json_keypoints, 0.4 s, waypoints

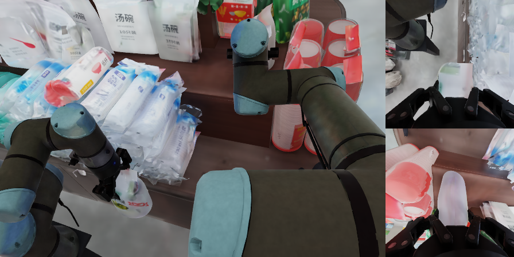R 669 -97 428, 69 12 -71, -17 99 0, 75. L 214 188 288, 0 1 -100, 100 0 0, 72. Camera -16 -232 980, 54 32 -78, 33 -93 -16
{"right": {"points": [585.6, -111.1, 513.0, 676.9, -143.8, 428.0, 660.8, -50.5, 427.5]}, "left": {"points": [214.2, 187.0, 407.7, 260.5, 187.6, 287.8, 168.2, 187.5, 287.7]}}

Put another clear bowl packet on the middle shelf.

{"right": {"points": [586.0, -111.0, 509.9, 674.6, -126.6, 425.0, 664.3, -67.4, 424.7]}, "left": {"points": [214.2, 187.0, 407.7, 241.8, 187.6, 287.8, 186.9, 187.5, 287.7]}}
